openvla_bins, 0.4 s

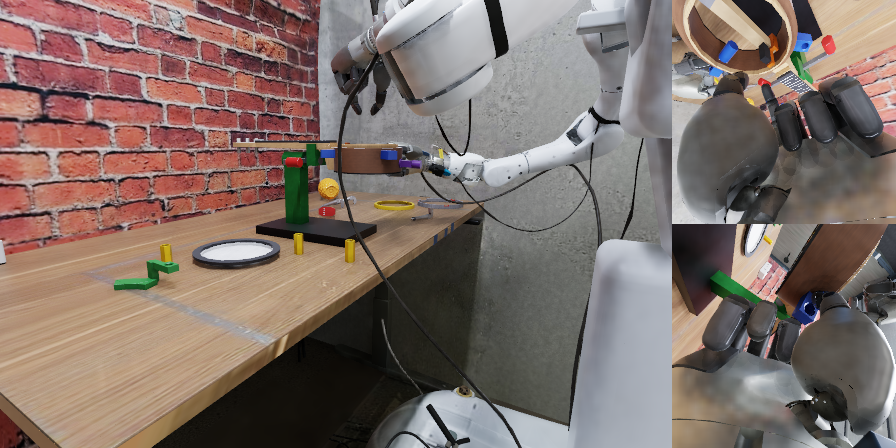R 118 -183 968, -56 31 -77, 82 5 -57, 16, tips -61 -150 227, -59 -174 226, -30 -140 134, -6 -137 139, 10 -146 127. L 67 -254 855, 7 88 47, -88 -17 44, 21, tips -58 155 217, -56 185 217, -28 153 120, -7 157 116, 12 161 110. Camera 242, 0 -98 -22

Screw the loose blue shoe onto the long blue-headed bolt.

128 128 128 116 132 107 0 128 128 128 128 128 128 128 128 128 128 128 128 128 128 128 128 128 128 128 128 128 64 128 128 128 128 128 128 128 128 128 128 128 128 128 128 128
